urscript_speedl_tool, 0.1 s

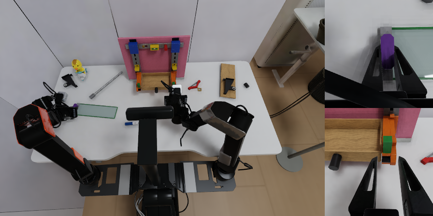R 50 690 494, -4 25 97, 100 0 4, 27. L -483 786 450, 8 70 71, 99 0 -11, 15. Camera 806, -1 87 49, 100 1 0

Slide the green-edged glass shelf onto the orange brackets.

speedl(in_tool([0.000, 0.000, 0.000, 0.00, 0.00, 0.00]), a=5) # right
rq_move(186) # right
speedl(in_tool([0.000, 0.000, 0.000, -0.04, 0.00, 0.03]), a=5) # left
rq_move(253) # left
